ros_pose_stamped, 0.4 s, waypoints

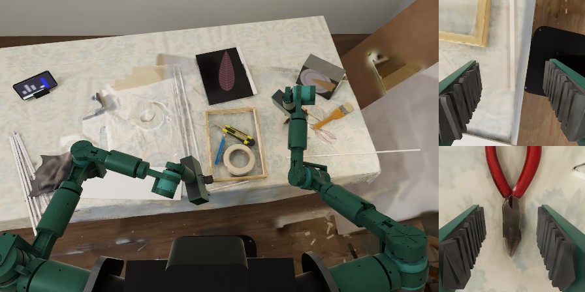R 624 -336 41, 24 -27 -93, -75 -66 0, 38. L 308 29 61, 6 -26 -96, -97 -24 0, 47. Camera 2 -15 1155, 40 -1 -92, -1 -100 1
right_pose: {position: {x: 0.6239, y: -0.3355, z: 0.0409}, orientation: {x: 0.895, y: -0.405, z: 0.168, w: 0.075}}
right_gripper: {position: 0.0382}
left_pose: {position: {x: 0.3082, y: 0.0290, z: 0.0609}, orientation: {x: 0.779, y: -0.612, z: 0.107, w: 0.083}}
left_gripper: {position: 0.0473}

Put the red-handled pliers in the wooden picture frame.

right_pose: {position: {x: 0.6232, y: -0.3366, z: 0.0156}, orientation: {x: 0.896, y: -0.405, z: 0.165, w: 0.078}}
right_gripper: {position: 0.0366}
left_pose: {position: {x: 0.3081, y: 0.0288, z: 0.0611}, orientation: {x: 0.779, y: -0.612, z: 0.107, w: 0.083}}
left_gripper: {position: 0.0475}
